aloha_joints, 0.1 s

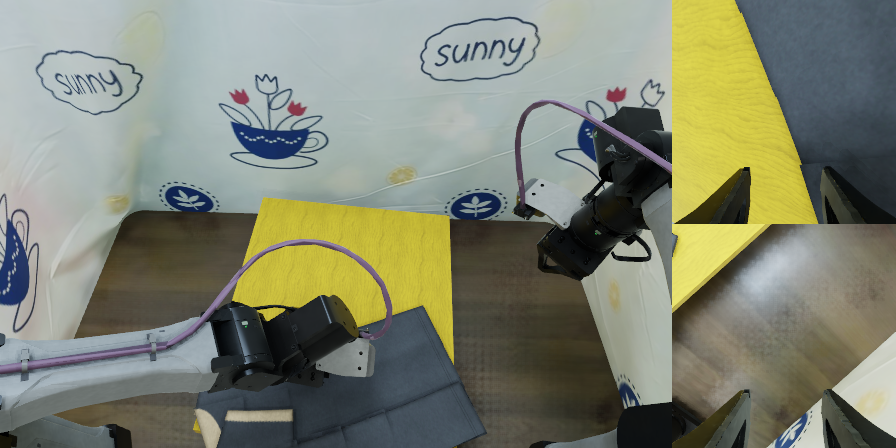R joints -5 85 97 -90 -5 -50, 274 -316 274, 21 8 -98, 71 -70 10, 36. L joints -66 84 58 -35 -20 37, 194 14 146, 50 -27 -82, -84 7 -53, 36. Camera -82 -17 807, 60 2 -80, 4 -100 0
[-1.159, 1.462, 1.009, -0.615, -0.356, 0.654, 0.40, -0.086, 1.482, 1.685, -1.569, -0.096, -0.878, 0.40]

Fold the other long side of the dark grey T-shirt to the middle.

[-1.159, 1.463, 1.010, -0.606, -0.357, 0.654, 0.40, -0.086, 1.482, 1.685, -1.569, -0.096, -0.878, 0.41]
